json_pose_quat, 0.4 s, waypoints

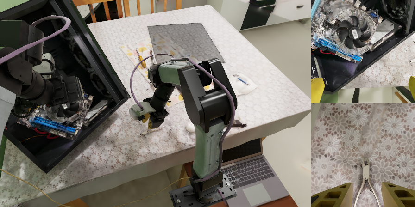R 289 -99 61, -17 47 -87, 95 31 -1, 32. L 276 145 315, 49 -2 -87, 0 -100 2, 94. Camera -124 -5 719, 59 -18 -78, -30 -95 -1
{"right": {"position": [0.289, -0.099, 0.061], "rotation": [0.212, -0.567, -0.783, -0.146], "gripper": 0.032}, "left": {"position": [0.276, 0.145, 0.315], "rotation": [0.011, 0.967, 0.001, 0.254], "gripper": 0.094}}

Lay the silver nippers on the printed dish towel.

{"right": {"position": [0.285, -0.089, 0.031], "rotation": [0.209, -0.569, -0.782, -0.146], "gripper": 0.031}}
